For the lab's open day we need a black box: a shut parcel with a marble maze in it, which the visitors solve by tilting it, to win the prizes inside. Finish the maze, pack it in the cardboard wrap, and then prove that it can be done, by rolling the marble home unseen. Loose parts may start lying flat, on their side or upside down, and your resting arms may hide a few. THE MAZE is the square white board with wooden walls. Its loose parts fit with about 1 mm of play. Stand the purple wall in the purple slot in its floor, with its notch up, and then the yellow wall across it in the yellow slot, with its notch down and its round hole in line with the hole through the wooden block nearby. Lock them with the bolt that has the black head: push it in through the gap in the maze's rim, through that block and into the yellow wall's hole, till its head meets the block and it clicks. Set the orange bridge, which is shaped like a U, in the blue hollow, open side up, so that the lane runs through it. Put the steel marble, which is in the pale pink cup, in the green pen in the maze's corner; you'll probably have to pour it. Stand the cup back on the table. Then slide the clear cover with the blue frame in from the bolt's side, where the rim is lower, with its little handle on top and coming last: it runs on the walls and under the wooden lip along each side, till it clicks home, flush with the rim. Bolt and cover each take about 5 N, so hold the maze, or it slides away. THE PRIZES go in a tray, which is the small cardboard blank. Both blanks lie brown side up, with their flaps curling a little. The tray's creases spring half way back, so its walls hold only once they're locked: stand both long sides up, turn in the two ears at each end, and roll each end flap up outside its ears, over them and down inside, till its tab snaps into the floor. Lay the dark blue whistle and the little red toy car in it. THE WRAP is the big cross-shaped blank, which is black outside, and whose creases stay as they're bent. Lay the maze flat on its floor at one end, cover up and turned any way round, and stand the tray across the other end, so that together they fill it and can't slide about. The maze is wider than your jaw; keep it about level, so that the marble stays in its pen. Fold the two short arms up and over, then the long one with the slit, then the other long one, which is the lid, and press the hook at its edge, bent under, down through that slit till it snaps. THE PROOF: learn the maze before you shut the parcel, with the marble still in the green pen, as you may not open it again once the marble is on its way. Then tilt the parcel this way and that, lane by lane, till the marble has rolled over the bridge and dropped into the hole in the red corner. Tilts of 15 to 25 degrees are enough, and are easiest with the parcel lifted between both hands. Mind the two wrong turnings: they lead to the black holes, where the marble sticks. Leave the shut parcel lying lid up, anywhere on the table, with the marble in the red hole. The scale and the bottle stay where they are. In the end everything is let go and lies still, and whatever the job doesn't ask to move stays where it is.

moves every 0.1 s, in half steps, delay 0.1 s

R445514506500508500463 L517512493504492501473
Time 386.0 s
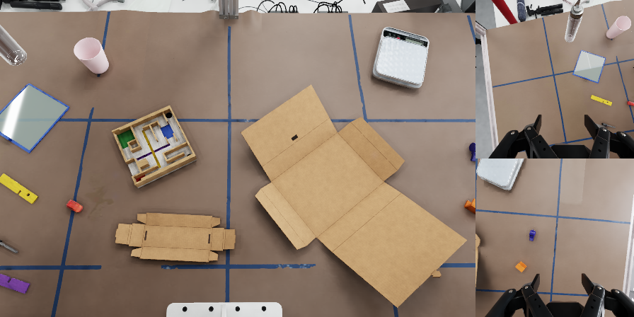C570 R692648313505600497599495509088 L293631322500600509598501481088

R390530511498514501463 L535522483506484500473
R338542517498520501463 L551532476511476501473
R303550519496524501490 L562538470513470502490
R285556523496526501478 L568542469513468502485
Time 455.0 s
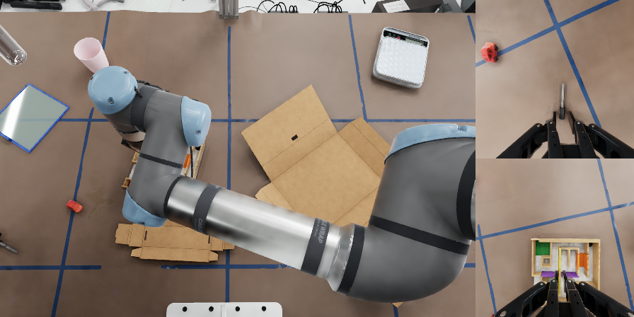C570 R446681322499600500598501482013 L347695271495600502459500409030

R555470481518420524540
R562488477522406529540
R564498472524398530540
R568504469527394532536
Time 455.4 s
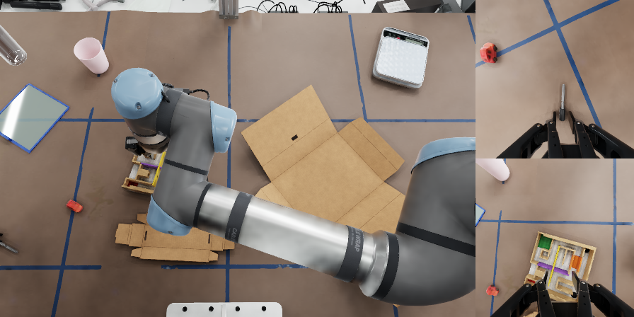C570 R452677320489599505599511512053 L347695271495600502459500409030

R567506467530392530535
R569508466537394531521
R569508466542394529507
R569508466546396528500
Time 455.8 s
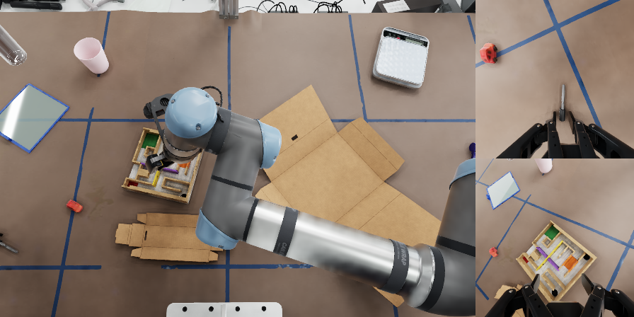C570 R458678317475596508585518550087 L347695271495600502459500409030

R568508469551398528500
R567508467553398528500
R567508467554400527500
R552506473542424521500
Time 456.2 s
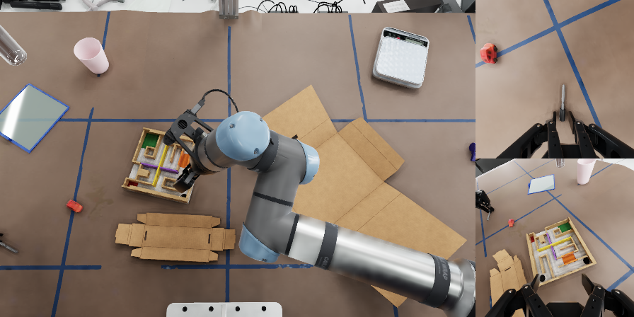C570 R467679313459591511553513584088 L348695271495600502459500409030

R536502482528448515500
R522500489515470508500
R511500495508486504500
R506498498505494503500
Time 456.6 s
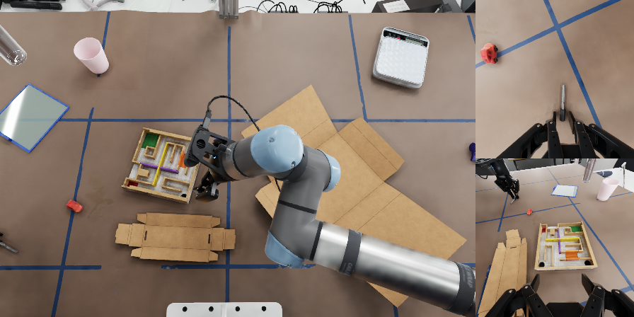C570 R473680310448585512525502597088 L348695271495600502459500409030

hold
hold
hold
hold
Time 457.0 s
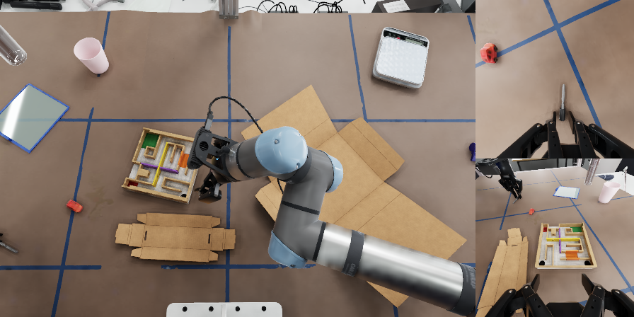C570 R473680310447584512522500598088 L347695271495600502459500409030

hold
hold
L500500500500500500471
L500500500500500500471
L500500500500500500471
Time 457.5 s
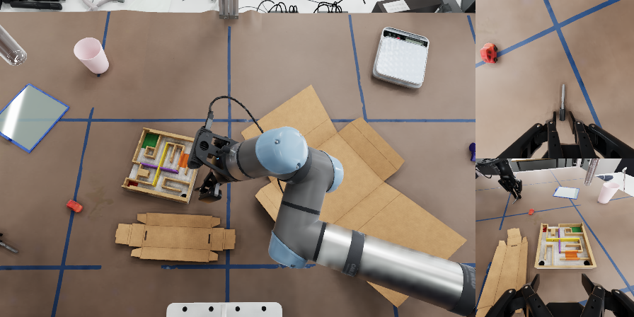C570 R473680310447584512522500598088 L347695271495600502459500409030

hold
L500500500500500500483
L500500500500500500489
L500500500500500500489
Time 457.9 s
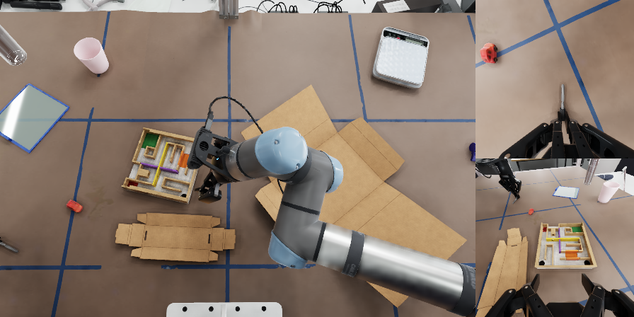C570 R473680310447584512522500597088 L347695271495600502459500409011

L500500500500500500489
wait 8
R494538502 L500450500
R488576502 L500402500
R484596503 L527382521500496500490
R482604502 L554380540499494498490
R482580502 L600412572499490498490
